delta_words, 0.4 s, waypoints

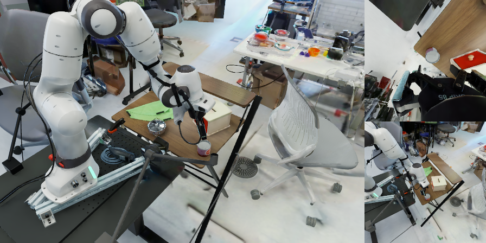R 94 842 939, 23 97 2, -11 1 99, 90. Camera 975, 0 64 77, 100 0 0

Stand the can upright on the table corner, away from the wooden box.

done
